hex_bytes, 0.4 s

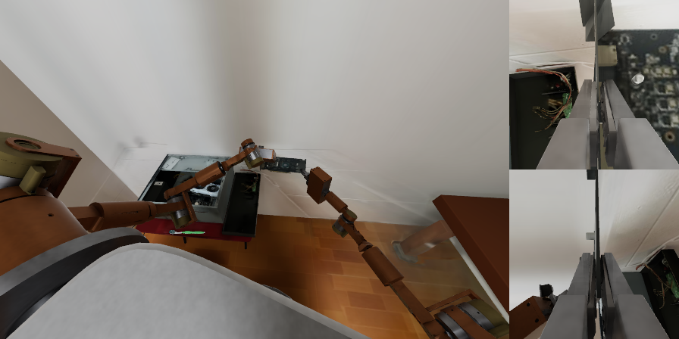R 211 641 552, -45 10 89, 7 99 -8, 2. L 16 630 632, 20 82 53, 96 -7 -25, 1. Base. Head 23 49. Camera 919, -3 74 67, 100 4 0

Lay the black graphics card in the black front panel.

800800800800800800FFF800800800800800800FFF800800782800800
